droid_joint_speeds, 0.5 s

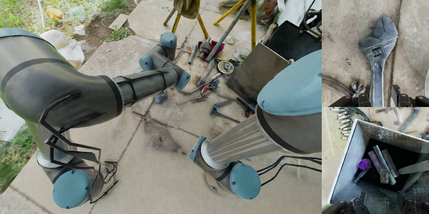R joints 49 -82 75 -94 -96 -9, 518 -621 390, 8 -20 -98, 55 83 -12, 56. L joints 45 -60 93 -123 -90 -24, 551 -51 51, 0 0 -100, 35 94 0, 39. Camera 64 11 736, 41 -4 -91, -4 -100 2

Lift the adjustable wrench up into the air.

[0.00, 0.00, 0.00, 0.00, 0.00, 0.00, 0.37, 0.00, 0.00, 0.00, 0.00, 0.00, 0.00, 0.56]
